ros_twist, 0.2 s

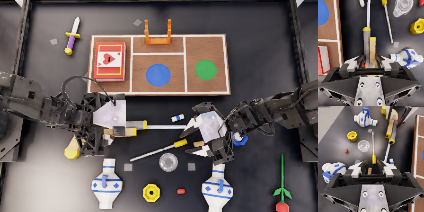R -43 -70 25, -23 70 -67, 95 31 -1, 35. L -4 131 18, 1 -34 -94, -100 -4 0, 39. Camera -131 -2 693, 27 1 -96, 0 -100 -1

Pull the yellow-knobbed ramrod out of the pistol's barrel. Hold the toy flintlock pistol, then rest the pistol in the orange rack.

right_twist: {linear: {x: 0.042, y: -0.051, z: 0.127}, angular: {x: -0.03, y: 0.01, z: -0.02}}
right_gripper: {position: 0.035}
left_twist: {linear: {x: 0.000, y: 0.000, z: 0.000}, angular: {x: 0.00, y: 0.00, z: 0.00}}
left_gripper: {position: 0.025}
